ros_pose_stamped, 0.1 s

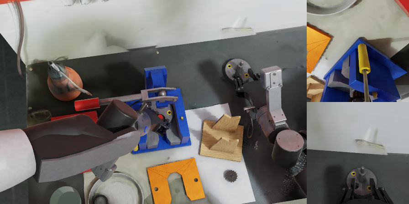R 547 -294 49, 92 7 -37, 8 -100 0, 30. L 445 -38 85, 32 -40 -86, 78 63 0, 27. Camera 170 21 918, 36 -6 -93, -15 -99 0
right_pose: {position: {x: 0.5469, y: -0.2944, z: 0.0489}, orientation: {x: -0.828, y: -0.032, z: -0.559, w: 0.020}}
right_gripper: {position: 0.0299}
left_pose: {position: {x: 0.4450, y: -0.0378, z: 0.0846}, orientation: {x: 0.414, y: 0.871, z: -0.115, w: 0.240}}
left_gripper: {position: 0.0272}

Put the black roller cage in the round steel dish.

right_gripper: {position: 0.0301}
left_pose: {position: {x: 0.4467, y: -0.0400, z: 0.1087}, orientation: {x: 0.415, y: 0.870, z: -0.115, w: 0.242}}
left_gripper: {position: 0.0155}
